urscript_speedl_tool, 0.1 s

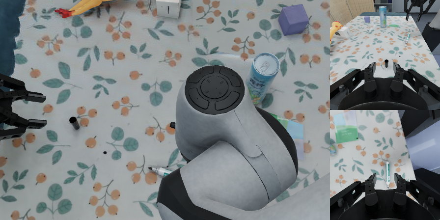R 62 741 210, 2 100 1, -30 2 -95, 47. L -264 758 326, 80 58 13, 15 3 -99, 47. Camera 860, 0 92 40, 100 0 0

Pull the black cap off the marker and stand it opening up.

speedl(in_tool([0.003, 0.003, 0.001, 0.00, 0.00, 0.00]), a=5) # right
rq_move(114) # right
speedl(in_tool([-0.001, 0.004, 0.000, -0.03, -0.01, -0.01]), a=5) # left
rq_move(114) # left
